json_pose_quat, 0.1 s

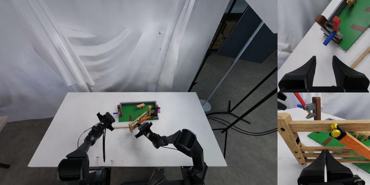R 328 48 92, 73 58 -36, 63 -77 4, 0. L 365 276 158, 80 -12 -59, -52 -63 -58, 35. Camera -99 50 967, 66 -1 -75, -2 -100 -1
{"right": {"position": [0.328, 0.048, 0.092], "rotation": [0.173, -0.772, -0.288, -0.539], "gripper": 0.000}, "left": {"position": [0.365, 0.276, 0.158], "rotation": [0.144, -0.792, 0.406, -0.432], "gripper": 0.035}}

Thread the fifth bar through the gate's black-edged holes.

{"left": {"position": [0.372, 0.310, 0.143], "rotation": [0.199, -0.809, 0.425, -0.354], "gripper": 0.036}}
